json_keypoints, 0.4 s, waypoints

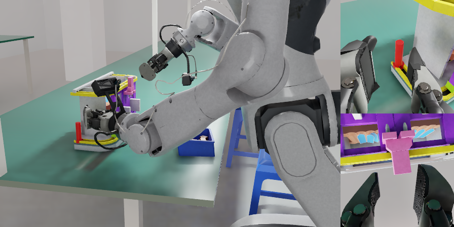R 371 -6 213, 71 21 -67, -17 98 13, 36. L 456 210 136, 87 -49 0, -49 -87 1, 30. Camera -28 1159 452, 25 -92 -29, -97 -26 0
{"right": {"points": [285.6, -31.8, 293.5, 375.5, -33.9, 209.2, 366.0, 20.9, 216.4]}, "left": {"points": [351.5, 268.5, 135.3, 444.3, 188.5, 136.0, 468.4, 231.8, 135.5]}}

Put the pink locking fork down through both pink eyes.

{"right": {"points": [290.8, -105.9, 298.4, 361.4, -100.2, 197.3, 346.2, -45.0, 206.4]}, "left": {"points": [350.1, 271.3, 137.2, 442.8, 191.2, 137.5, 467.1, 234.8, 137.0]}}
